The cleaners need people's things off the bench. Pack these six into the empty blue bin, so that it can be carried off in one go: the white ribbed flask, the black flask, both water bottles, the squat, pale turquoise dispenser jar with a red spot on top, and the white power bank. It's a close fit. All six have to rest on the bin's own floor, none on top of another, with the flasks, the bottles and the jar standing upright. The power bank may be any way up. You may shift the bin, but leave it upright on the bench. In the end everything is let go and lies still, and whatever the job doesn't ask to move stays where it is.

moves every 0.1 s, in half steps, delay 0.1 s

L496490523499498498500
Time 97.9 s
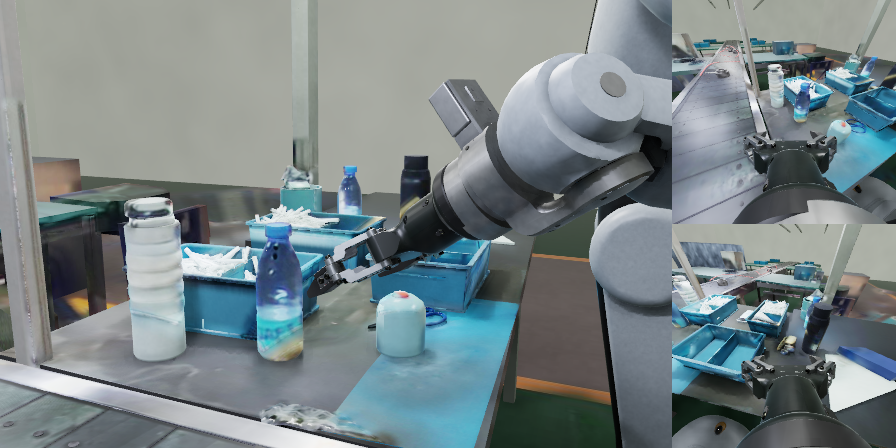C511 R581545588421559517519498598102e713504520 L503546405449560562574494567102e630515375

L492482544496496495500
L491472564496496495500
L489468571496496495500
L490466573496498495500e485410407
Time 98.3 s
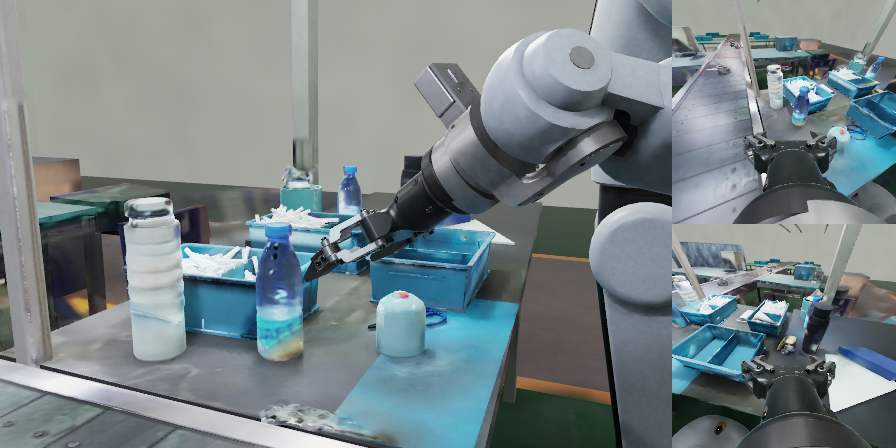C511 R581545588421559517519498598102e713504520 L501543413449563558571493570102e628513372

L490466573495498498500e472326348
L501484568490498491500e446316358
L502486577492498490500e419356399
L500484575493498492500
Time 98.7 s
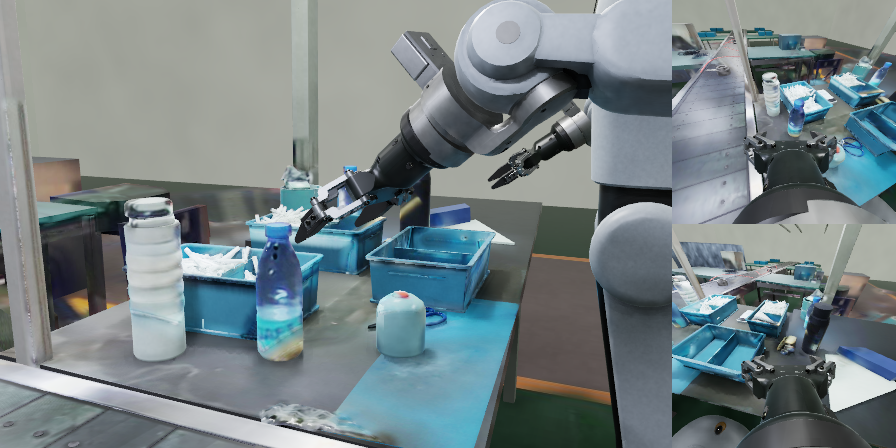C511 R581545588421559517519498598102e713504520 L498536427448566554568492573102e620490353

L496482571493498492500
L495482573495498493500e390430466
L494484571493498494500
L494488571493496494500
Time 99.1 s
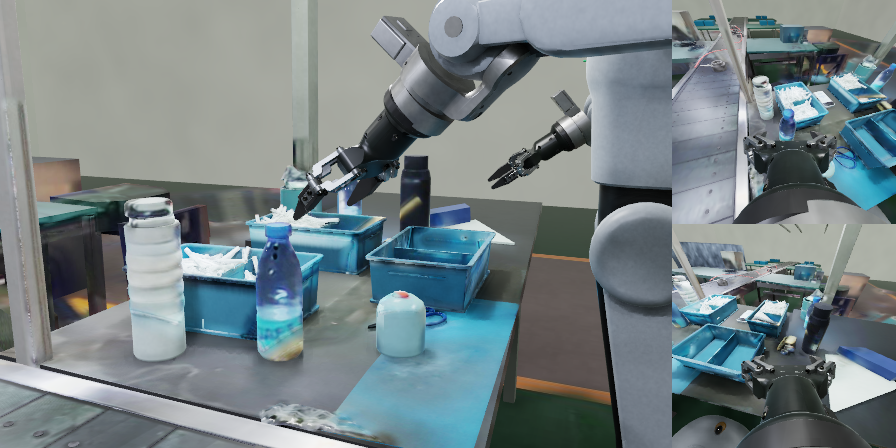C511 R581545588421559517519498598102e713504520 L496532441450571550564491576102e598473343

L491488575496496495500
L491492575496496495500e367444512
L490494573495498493500e361432525
L492498572493498494500
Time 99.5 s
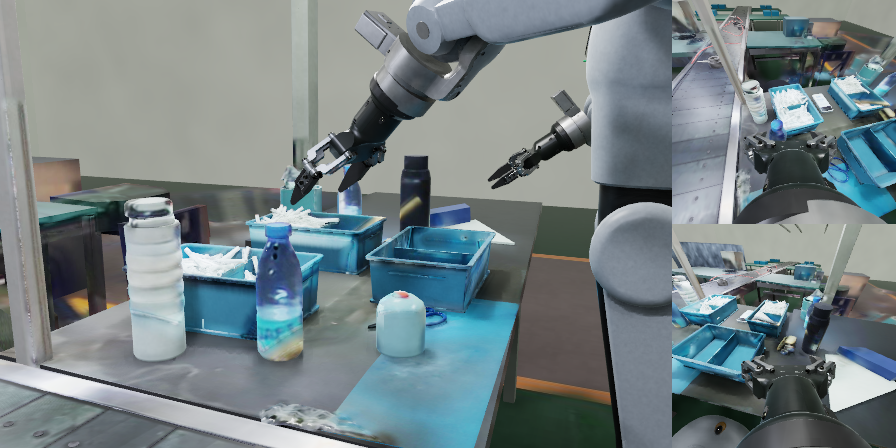C511 R581545588421559517519498598102e713504520 L494530456452575546561491579102e573465345

L483498567494494496500
L484504569494496496500
L483506567496496495500
L483510565495494493500
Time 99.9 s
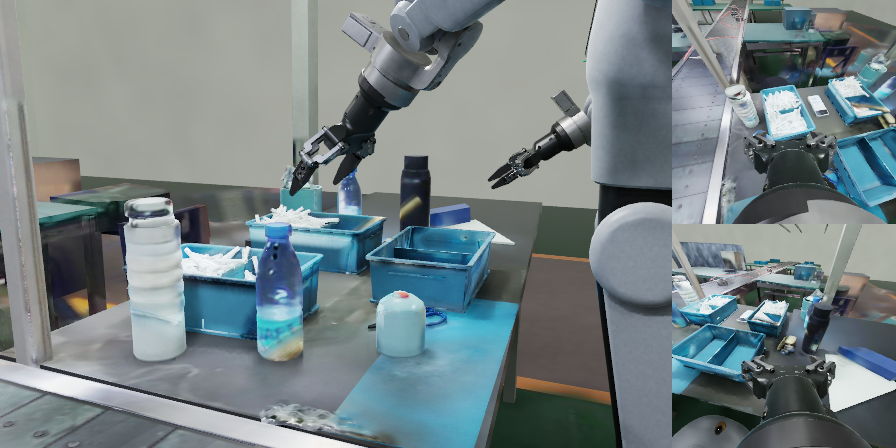C511 R581545588421559517519498598102e713504520 L492530472454579541557491581102e544451358

L481510566493494494500
L479510566494494496500
L479512566496494495500
L481512566496494495500
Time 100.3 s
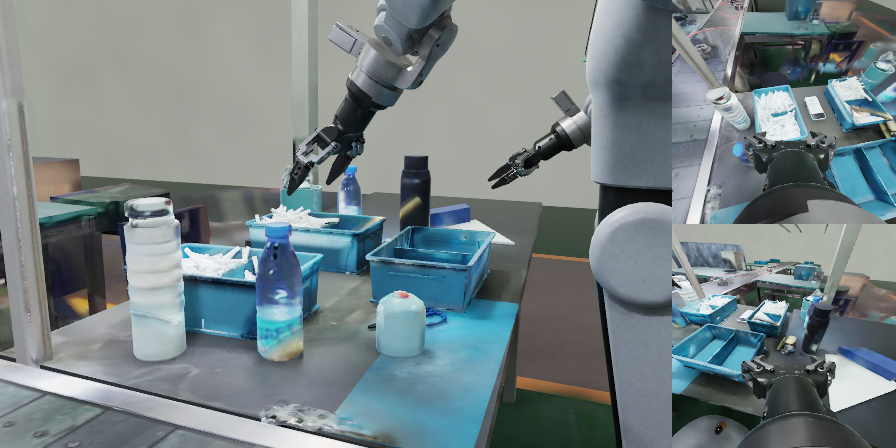C511 R581545588421559517519498598102e713504520 L489532485456582537554491584102e528442373

L480512568496494495500
L478512569496494495500
L475514568496494495500
L474516566496492495500
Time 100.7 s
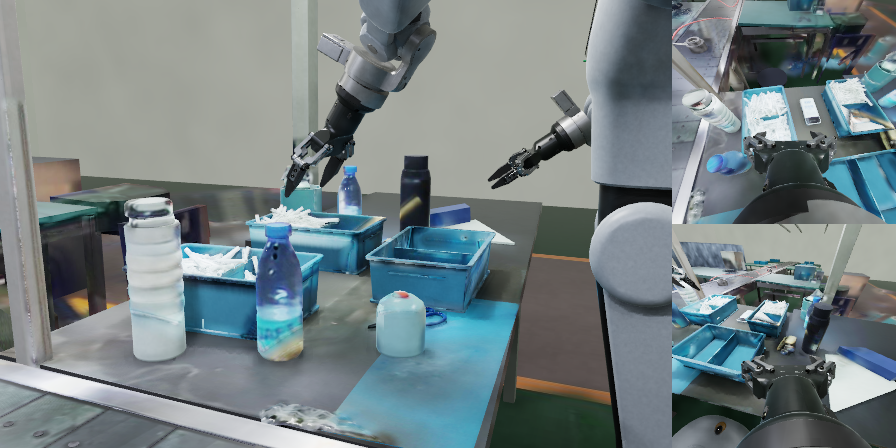C511 R581545588421559517519498598102e713504520 L487535499459585533551491586102e517439392

L474518564496492495500
L471522563496492495500
L469524564496492495500
L469528562496494495500
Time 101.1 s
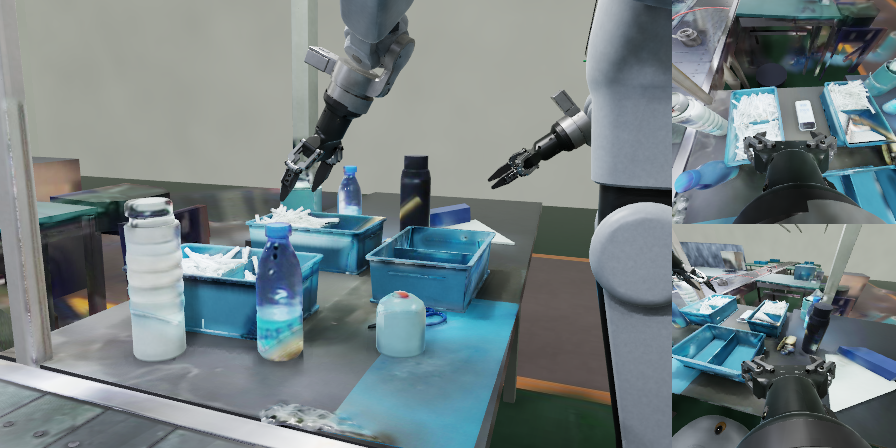C511 R581545588421559517519498598102e713504520 L483539512461587528546492588102e511439409

L468528560496494495500
L466532556496494495500
L464532557497494497500e491542564
L464538555499494496500e494548561
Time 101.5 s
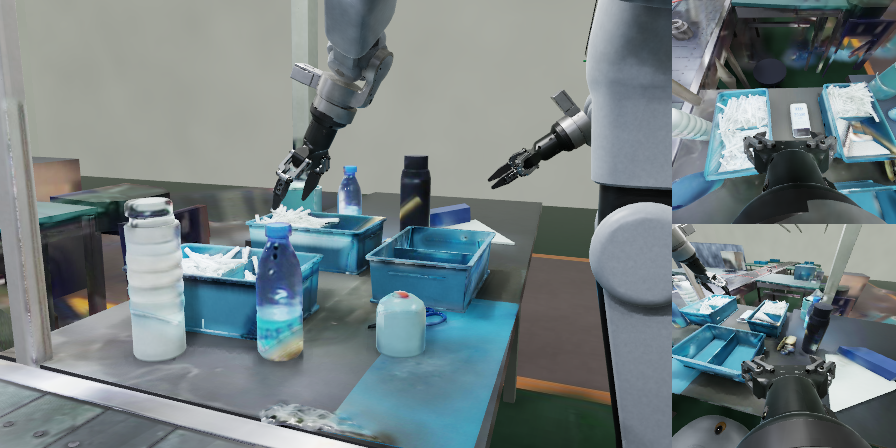C511 R581545588421559517519498598102e713504520 L477546526463590524543494590102e508444427

L465540553499494496500
L463540549
L463542549499496496500
L464542540497496497500
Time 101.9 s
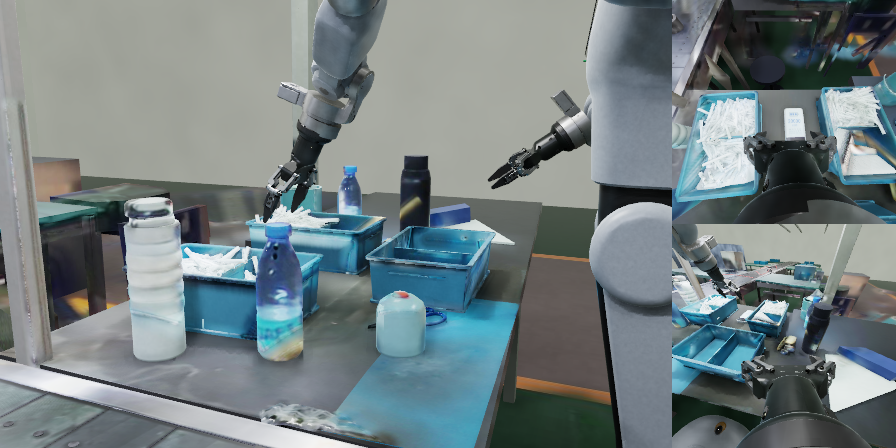C511 R581545588421559517519498598102e713504520 L472553535465591522541494591102e508451437

L466534533
L471528524499496498500
L481518512
L485514510
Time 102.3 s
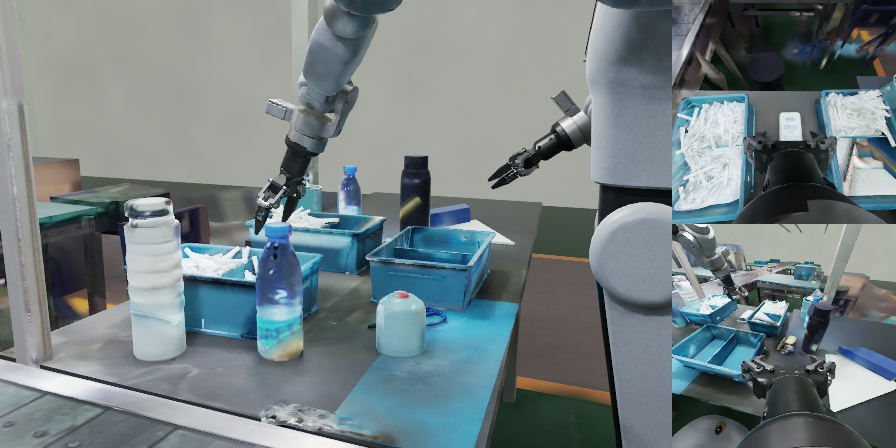C511 R581545588421559517519498598102e713504520 L467560541466592521540494592102e509456447

L488516513
L490518513499498498500
L488514509
L490510508
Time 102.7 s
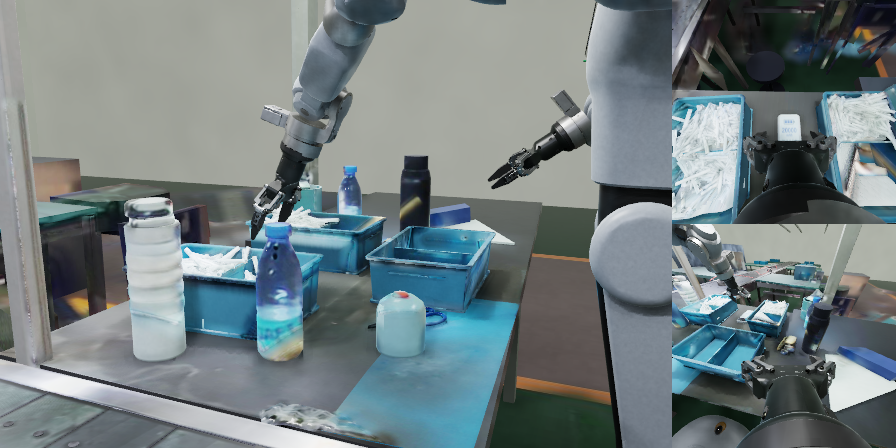C511 R581545588421559517519498598102e713504520 L465563544466592520539494592102e510458450

L494508507
L494508507
L494508507
L493508505
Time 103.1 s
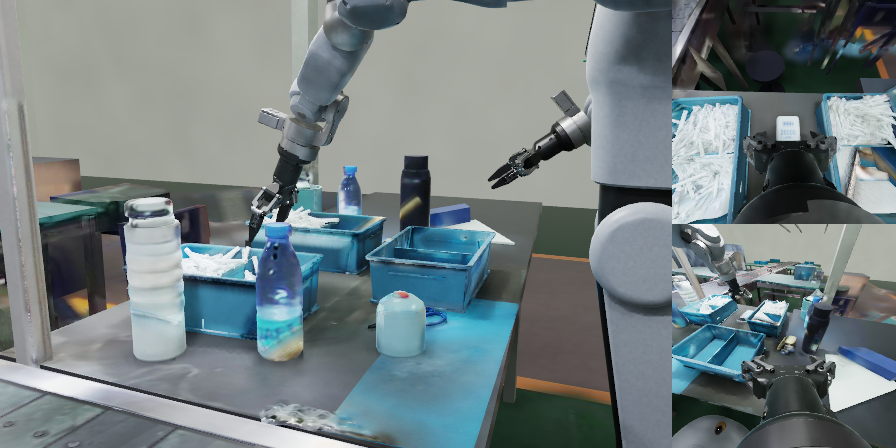C511 R581545588421559517519498598102e713504520 L464564546467592520538494592102e511460453

L494508502498498501500
L496504501
hold
hold
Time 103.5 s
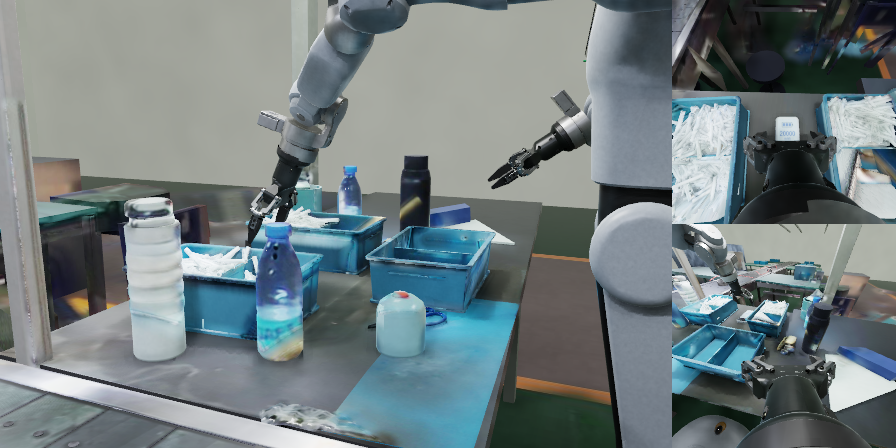C511 R581545588421559517519498598102e713504520 L464565546466592519538494592102e511461454

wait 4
L493520505499500498493
L486538508499500498493
L477552507500500500489
L471554507501500502493
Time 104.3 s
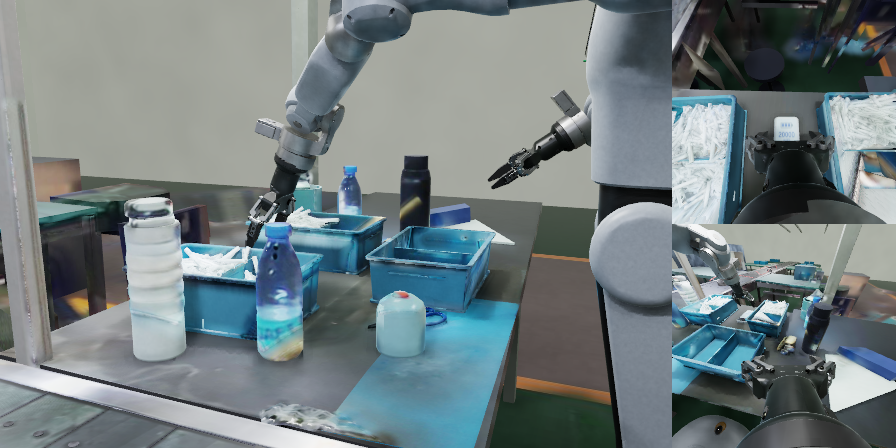C511 R581545588421559517519498598102e713504520 L462570548467593519538494592095e513464457

L472554507
L472552505
L475538503
L478528500
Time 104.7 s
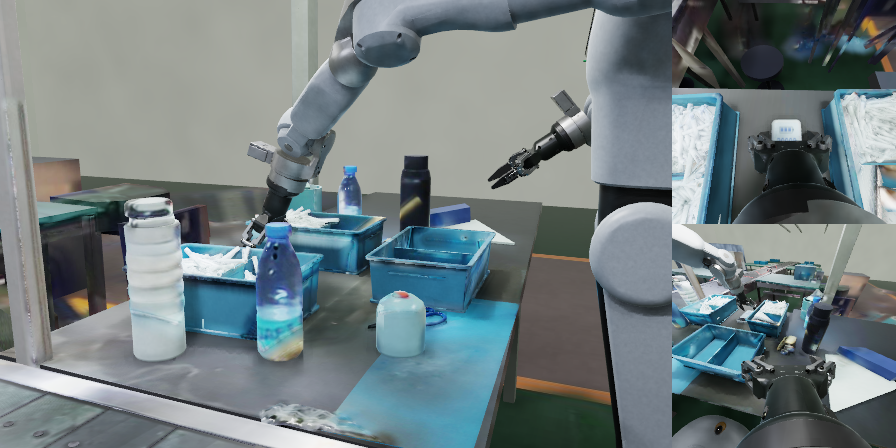C511 R581545588421559517519498598102e713504520 L458581549467592520538494592090e516471463

L487512501500498500460
L495504498500498500460
L498498501500500500460
L498498501500500500460
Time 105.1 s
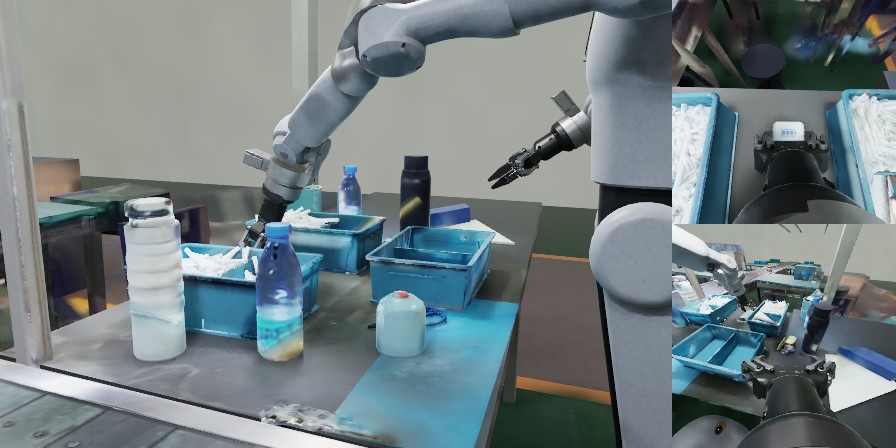C511 R581545588421559517519498598102e713504520 L456584549467592519537494593074e517474465

L498498501500500500460
L498498501500500500460
L517494493
L535492484
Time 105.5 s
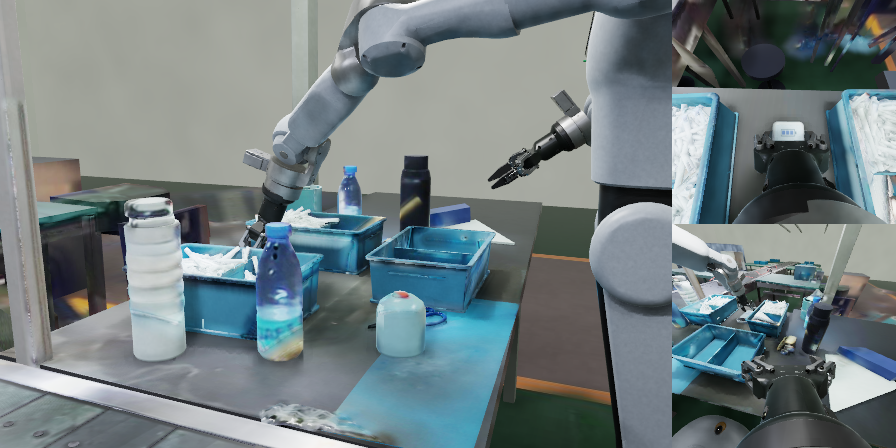C511 R581545588421559517519498598102e713504520 L456583549467592519537495593074e517473465

L552490479
L561490485
L564492483
L564494483
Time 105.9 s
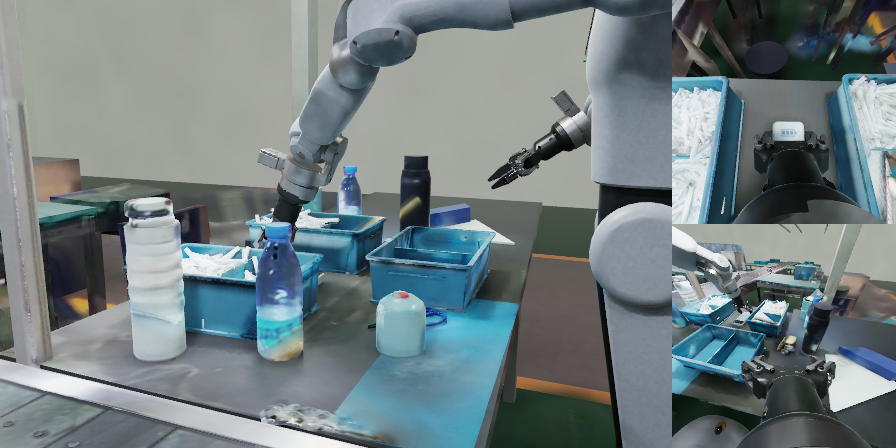C511 R581545588421559517519498598102e713504520 L465583544466592518537495593074e513470457

L539494491e491478482
L536494492e493478488
L530492488
L536498488
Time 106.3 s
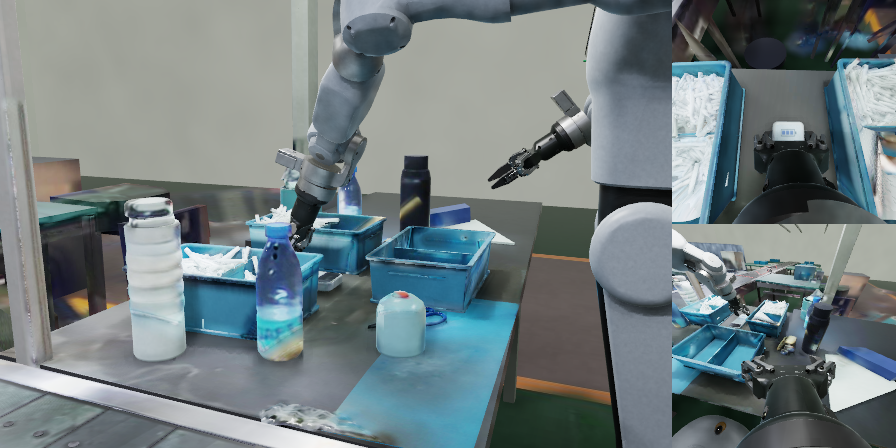C511 R581545588421559517519498598102e713504520 L473583540467592519537495593074e511467453

L524498495
L516496496
L512496493
L514498492
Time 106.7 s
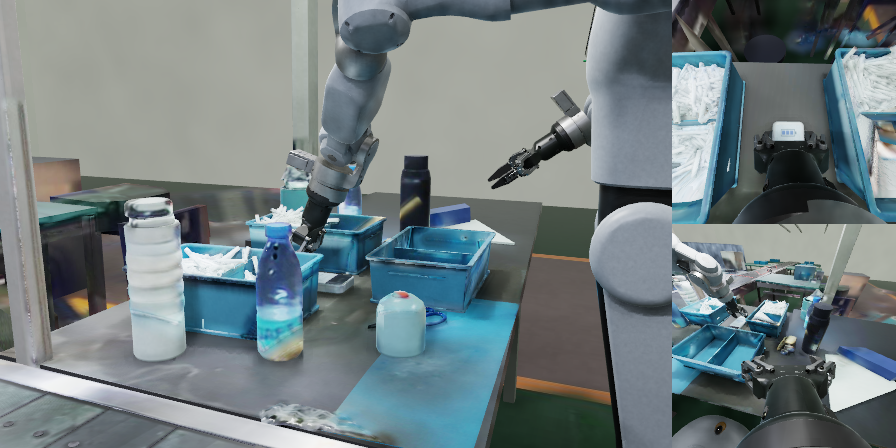C511 R581545588421559517519498598102e713504520 L478583538467593519537495593074e511466450

L511496496
L509496496
L507496497
L507496497e498486501
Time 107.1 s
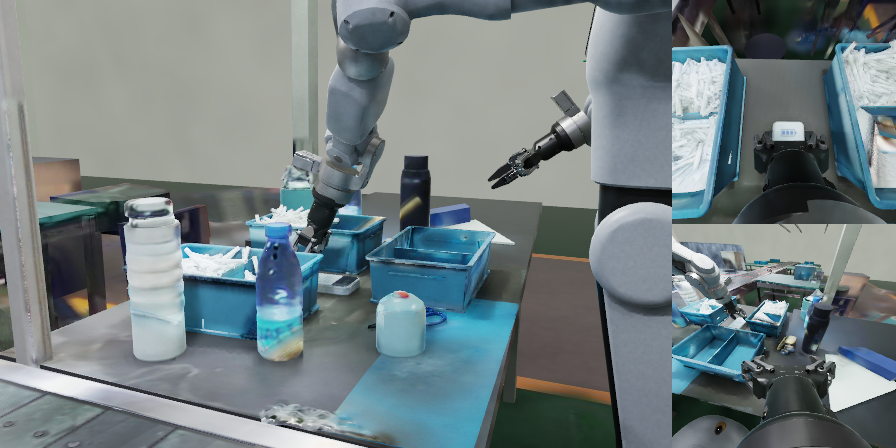C511 R581545588421559517519498598102e713504520 L481583537467593519537494593074e510466449

L507498497e499486503
L508498499
L507498502
L505498502
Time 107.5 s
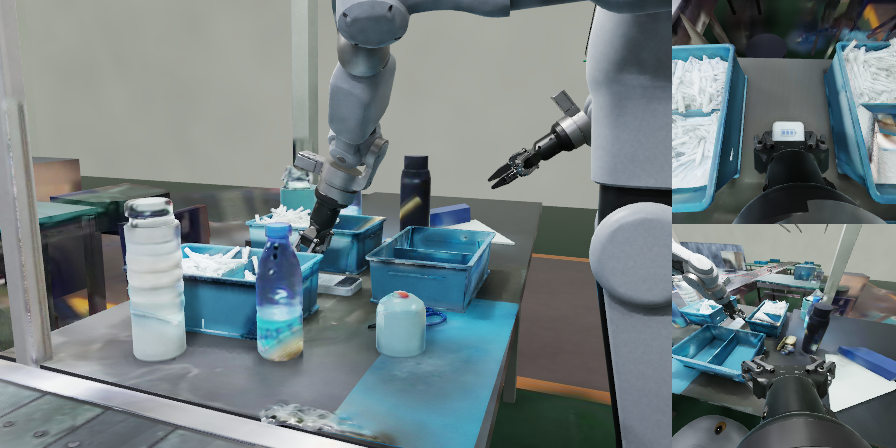C511 R581545588421559517519498598102e713504520 L482583536467592519537495593074e510465449

hold
hold
hold
hold
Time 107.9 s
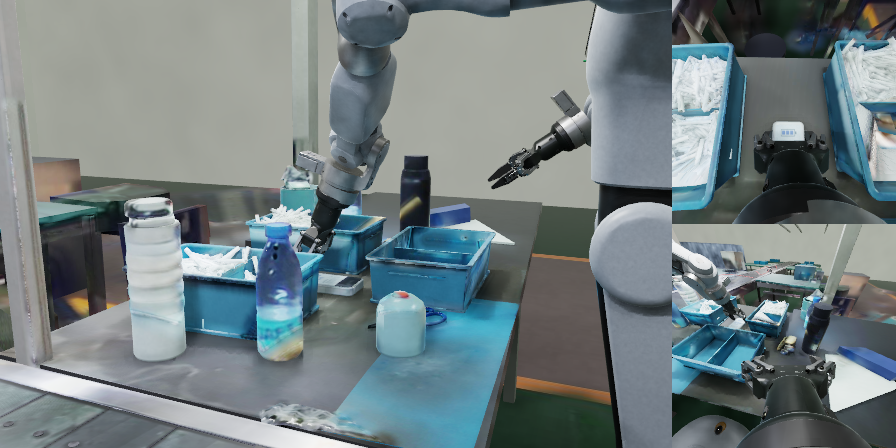C511 R581545588421559517519498598102e713504520 L483583536467593519537495593074e510465449

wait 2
L498498501501500502515
L498498501501500502515
L498500501500500500513
L501502497500500500505
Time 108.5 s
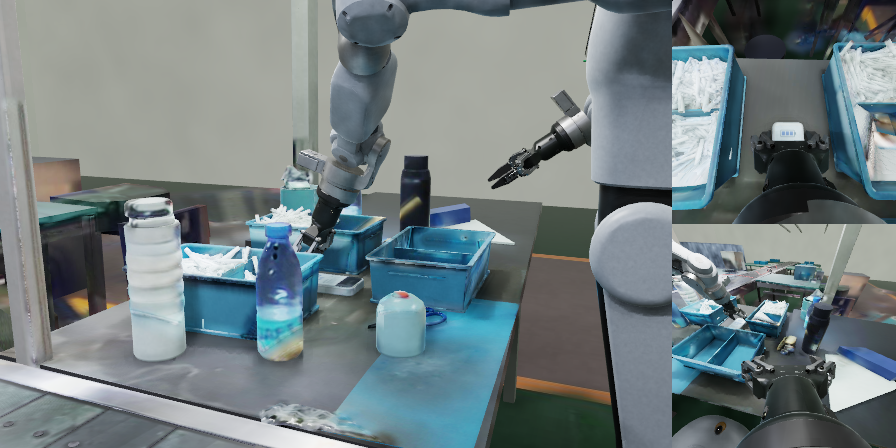C511 R581545588421559517519498598102e713504520 L483583537466592519538494592085e510464449

hold
hold
hold
L499502498496500491500
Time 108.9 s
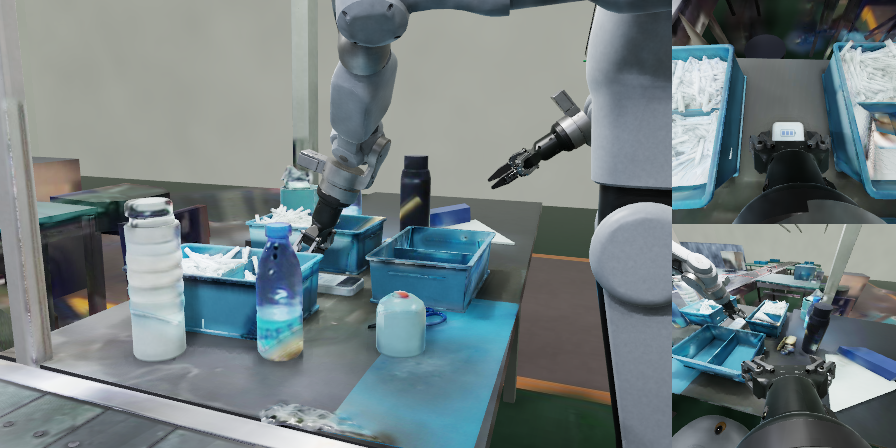C511 R581545588421559517519498598102e713504520 L483583537466592519538494593087e510464449

L501504497492500480500
L494498502490498476500
L493496503490498474500
L492498501488498475500
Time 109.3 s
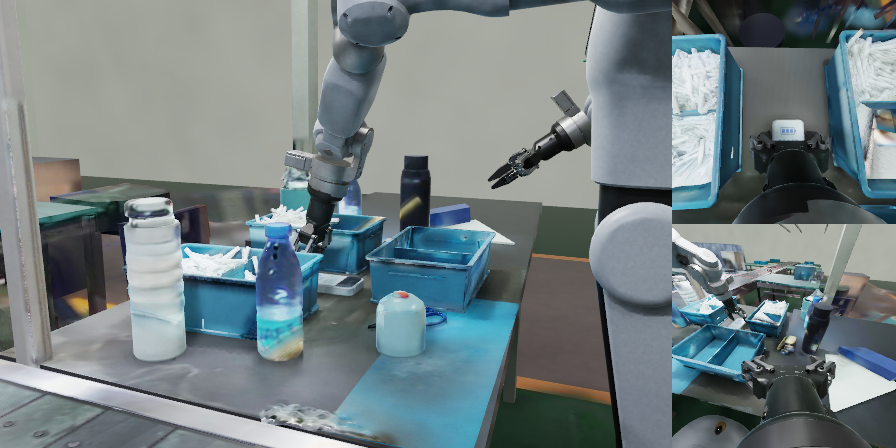C511 R581545588421559517519498598102e713504520 L484583536481597514538494592087e511465452

L487500501488498475500e514538531
L490500502492498480500e514544525
L489502500493496483500
L494502500496498491460
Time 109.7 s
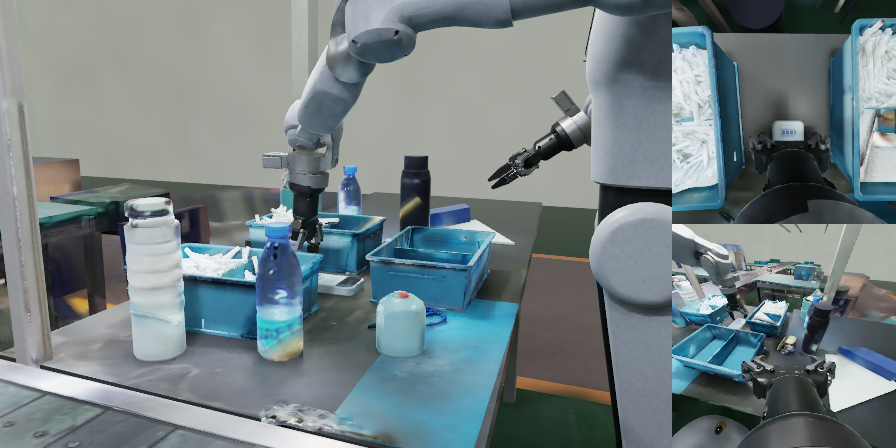C511 R581545588421559517519498598102e713504520 L483582536498600506537495593087e513470457

L494500502499498498460
L499502498500498500460
L502502499500498500460
L502502499500500500460
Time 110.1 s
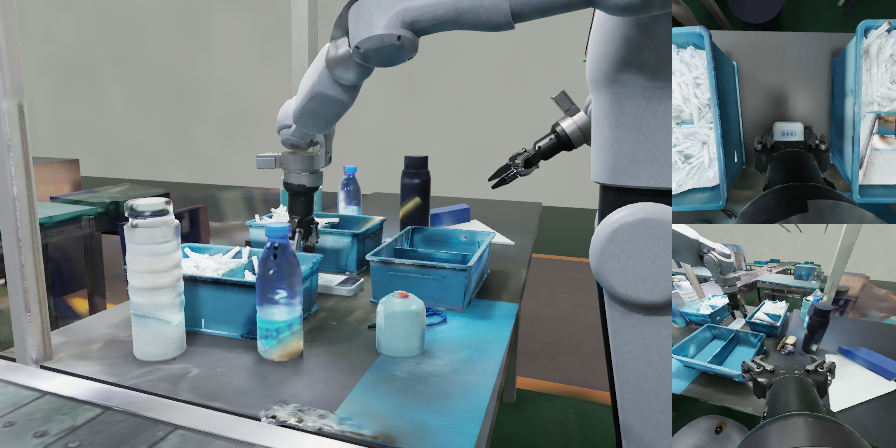C511 R581545588421559517519498598102e713504520 L483582537500600505536495593074e514471459

L502502499499500498460
L500478500502502499490
L498454501505504502490
L498416507510508504490e478464449
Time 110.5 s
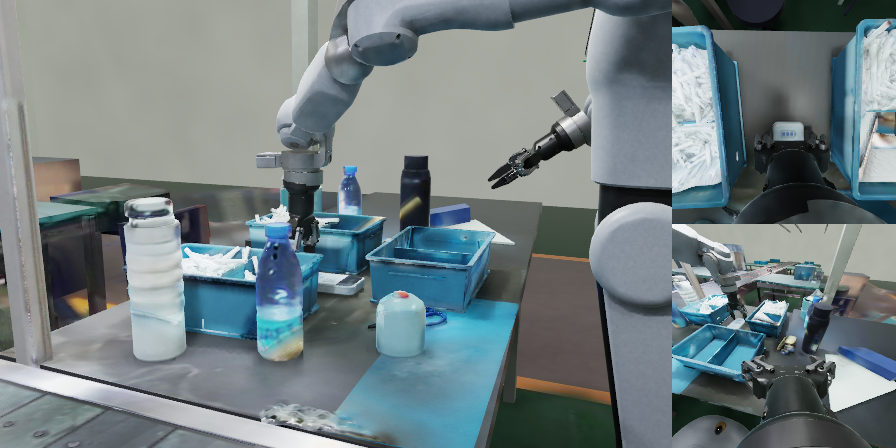C511 R581545588421559517519498598102e713504520 L483580536500600506537495593074e513469457

L505396513512512504490e477458442
L521398520517518506490
L530406521521522509490
L546422518524524508490
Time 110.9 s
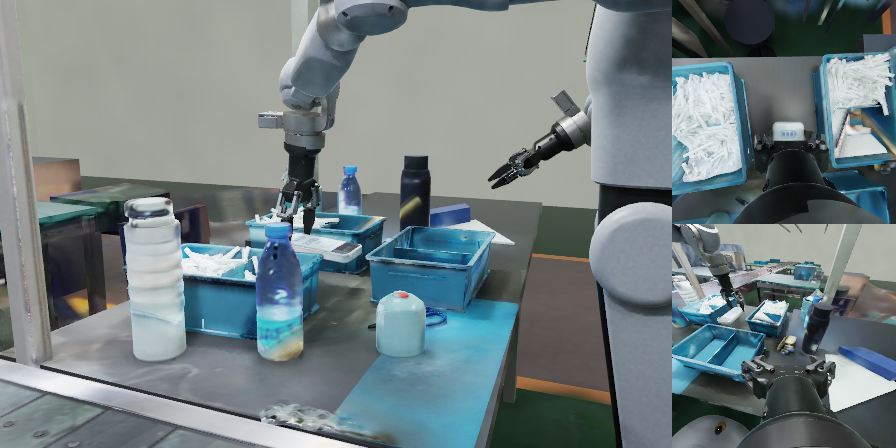C511 R581545588421559517519498598102e713504520 L483562537496599516545488589074e509461445

L552426522527526509490
L556430523525526509490e495446439
L559430524525526509490e499440449
L557430520526526511490
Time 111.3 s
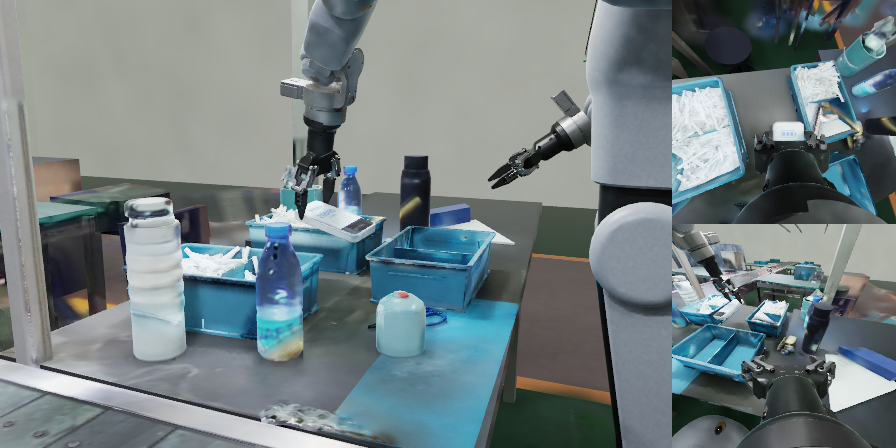C511 R581545588421559517519498598102e713504520 L491547541494594534560476576074e507453431

L555434515525524509490
L557436518523524508490e506462455
L552434522523524510490e509456462
L530462510513514506490
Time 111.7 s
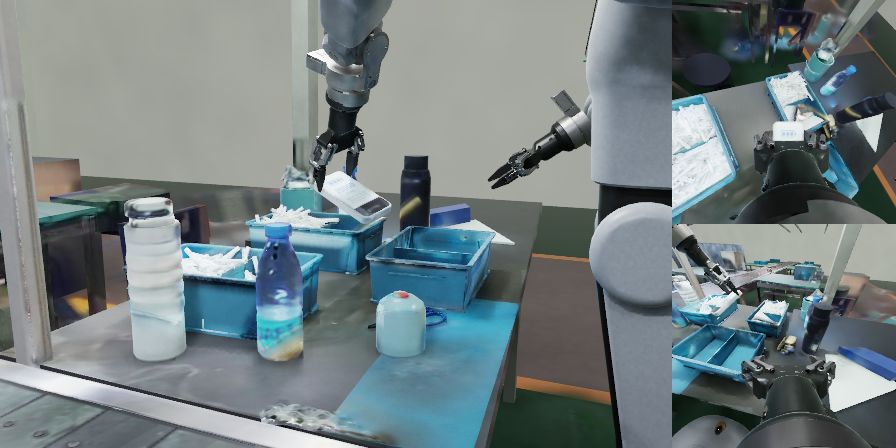C511 R581545588421559517519498598102e713504520 L501535544494586551574469560074e508446421

L513492499
hold
hold
hold
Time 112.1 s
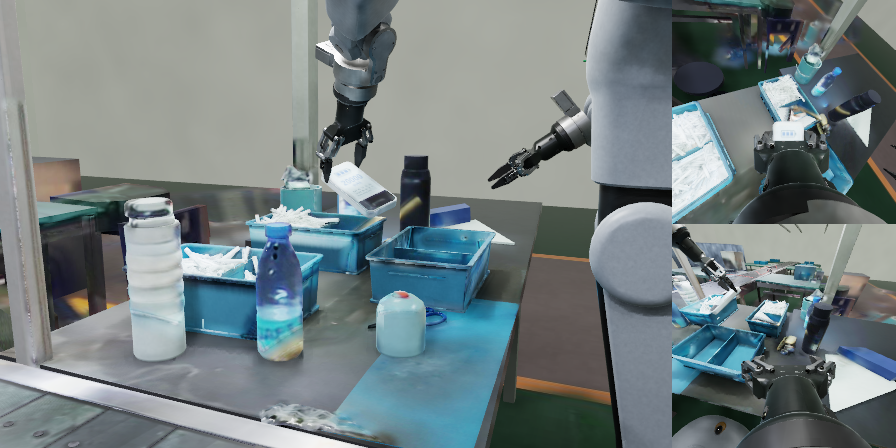C511 R581545588421559517519498598102e713504520 L503532544495584554576468556074e508444417

hold
L521494505510508504490
L544490508518516508490
L571492506523522508490
L578490508525526509490e506506465
L579492505525526509490e506504467
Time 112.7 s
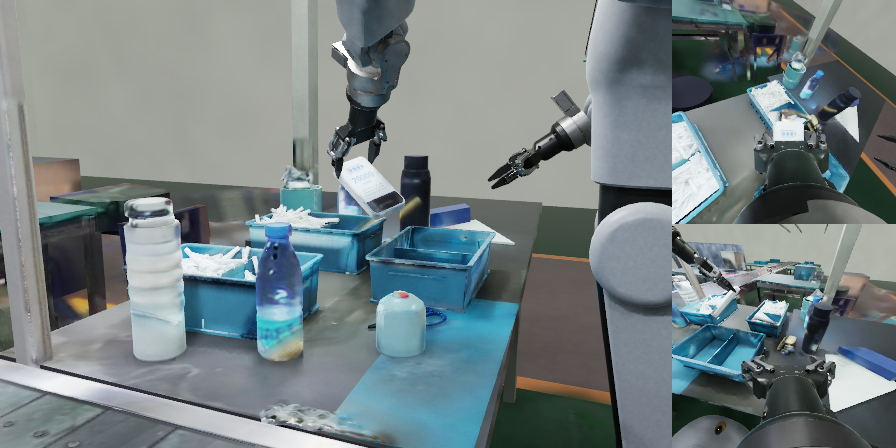C511 R581545588421559517519498598102e713504520 L513530546498574567585466540074e509446412

L578492506523526510490
L576492507525524509490
L576492507524524508490
L575492505524524508490
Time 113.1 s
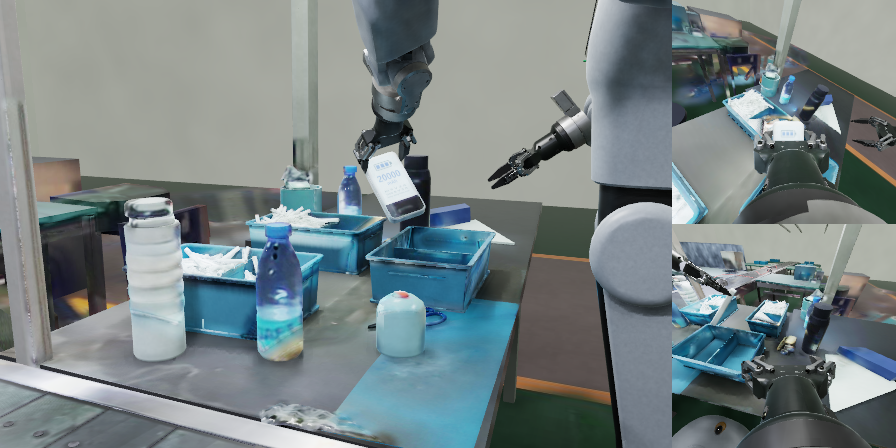C511 R581545588421559517519498598102e713504520 L526529547505561579593468518074e510449406

L573490505525524509490
L569492505525524509490e500502500
L565492507525526509490e497496510
L559494507525526509490
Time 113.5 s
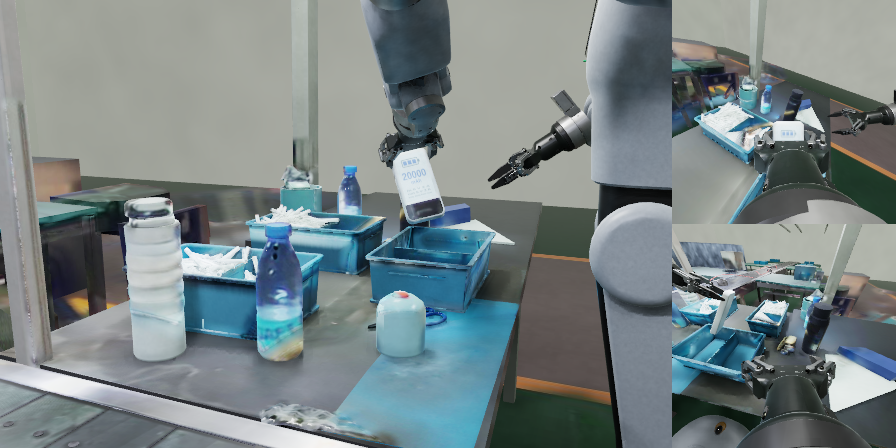C511 R581545588421559517519498598102e713504520 L539527548516546587597474495074e510452405

L555494508525524509490
L551498510523520510490e493506526
L551496510523520508490e491498538
L558498511518518508490
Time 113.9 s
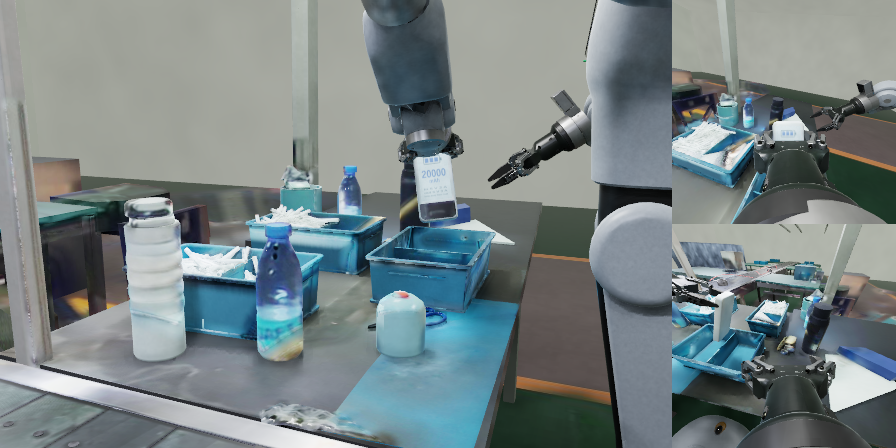C511 R581545588421559517519498598102e713504520 L549526550527533591596482478074e509454408

L558502516514514507490
L565506524517516506490
L562512527520518507490e491514575
L547532527517514506490e493518580
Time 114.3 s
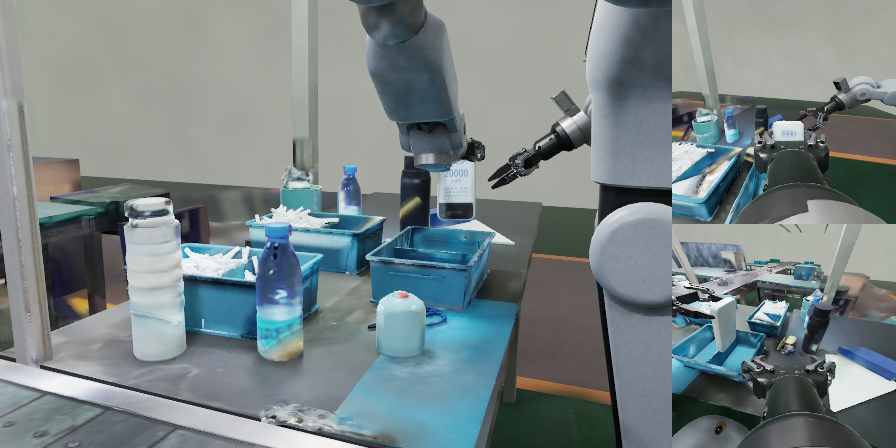C511 R581545588421559517519498598102e713504520 L563528554538522590593492463074e508458418

L536546525513512506490
L517562521505506502490
L507566519
L503560514
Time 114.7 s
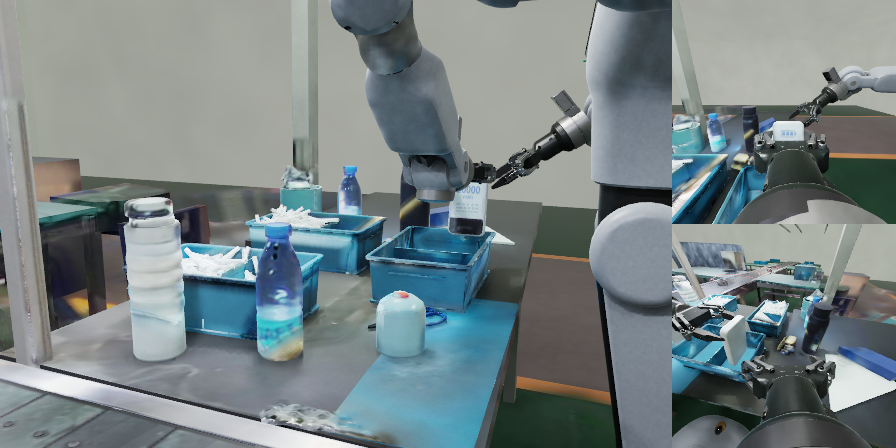C511 R581545588421559517519498598102e713504520 L568537558542518589590496457074e507464429

L502552510e505524541
L499540509e505514539
L500522506
L500518504
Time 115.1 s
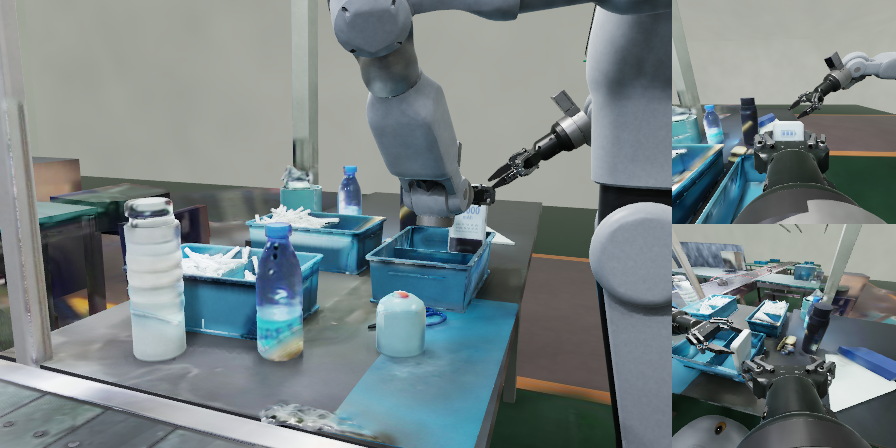C511 R581545588421559517519498598102e713504520 L568547560542518589590496457074e508469436

L502516506
L502518506
L502514506
L504510505e503504518
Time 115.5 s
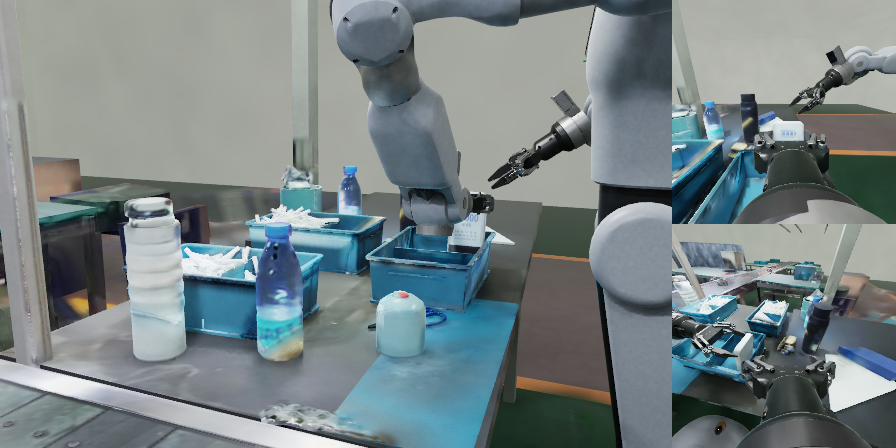C511 R581545588421559517519498598102e713504520 L568551560542518589591496458074e509471437

L503508503e503502518
L501508504
L500508504
L501508504
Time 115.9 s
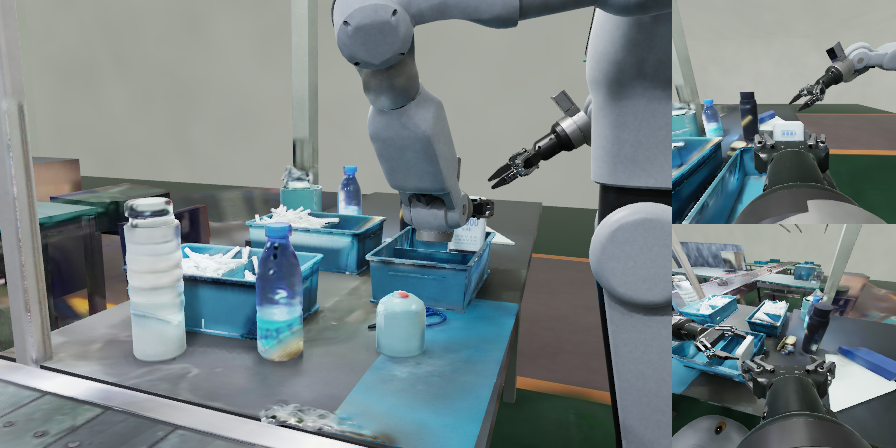C511 R581545588421559517519498598102e713504520 L568553561542518589591496458074e509472440

L503504503
hold
L503496503
L503496503
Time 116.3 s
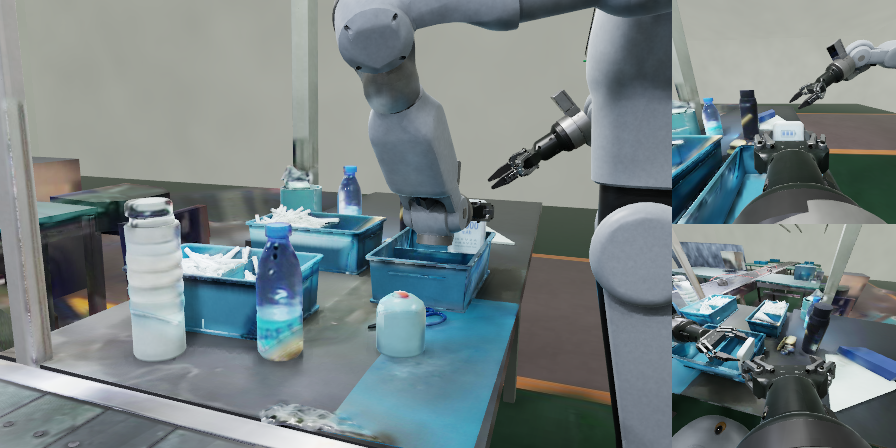C511 R581545588421559517519498598102e713504520 L568554561542518589591496458074e510473440

L503496503
L503496503
L501496502
L501496502
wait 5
L503502501
L503504501
L502504499500500500520
L500502500500500500520
L500502500500500500518
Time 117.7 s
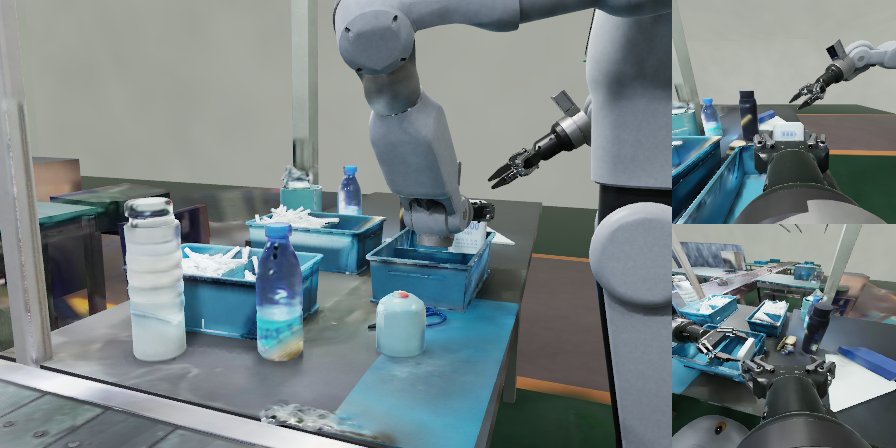C511 R581545588421559517519498598102e713504520 L569554561542517589590496458086e510474440

L499504498500500500506
L499506498
L499508498
L499506498
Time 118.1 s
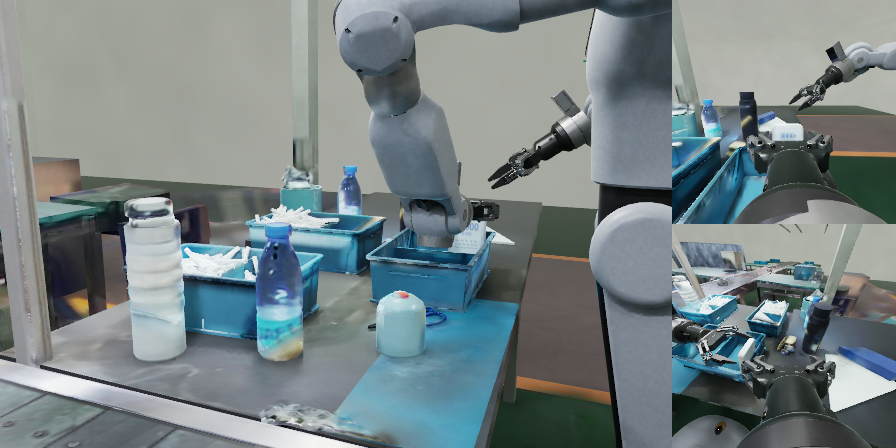C511 R581545588421559517519498598102e713504520 L569554561542516589590496458093e510473440

L493492481
L485478463
L478470449
L482468443
